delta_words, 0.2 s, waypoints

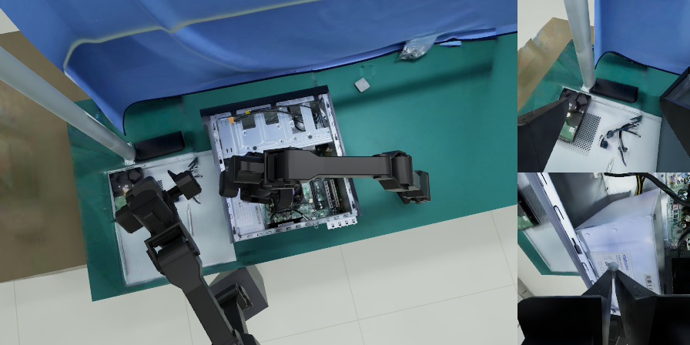R -21 952 90, -40 88 -26, 92 38 -12, 1. L -237 862 117, -40 64 66, 85 0 52, 86. Camera 1140, 1 99 17, 100 -1 0

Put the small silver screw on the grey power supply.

R right 1 away 1 tipaway 0 close 1 L right 0 tipaway 0
